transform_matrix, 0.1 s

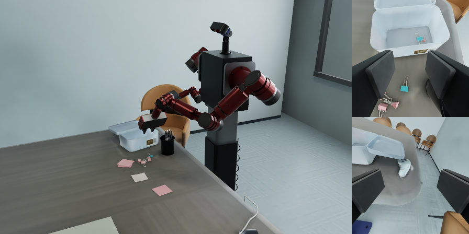R 284 -429 139, 92 0 -38, 11 -96 27, 78. L 477 -21 146, 11 -62 -78, -99 -16 -1, 41. Camera 939 1740 890, -32 -88 -34, -94 34 0
right matrix: 0.365 0.111 0.924 0.284 0.295 -0.955 -0.002 -0.429 0.883 0.274 -0.382 0.139; gripper: 0.078
left matrix: 0.122 -0.987 0.106 0.477 -0.766 -0.161 -0.622 -0.021 0.631 -0.005 -0.776 0.146; gripper: 0.041

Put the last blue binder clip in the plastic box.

left matrix: 0.117 -0.987 0.109 0.479 -0.767 -0.160 -0.621 -0.017 0.630 -0.011 -0.776 0.148
